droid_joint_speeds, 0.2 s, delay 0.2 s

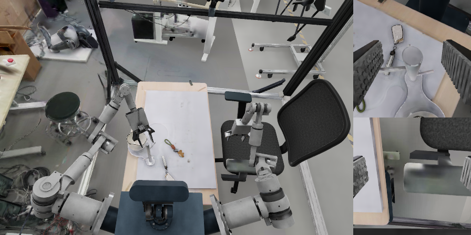R joints -60 79 119 -105 20 141 -3, 451 -414 208, -3 0 -100, 3 -100 0, 81. L joints 15 98 -82 -59 -75 126 81, 374 112 291, -55 -32 -77, -50 87 0, 56. Camera -141 -31 1326, 56 -2 -83, 1 -100 3

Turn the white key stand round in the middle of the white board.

[0.00, 0.00, 0.00, 0.00, 0.00, 0.00, 0.00, 0.00, 0.04, -0.10, 0.25, 0.06, -0.17, -0.17, 0.07, 0.33]
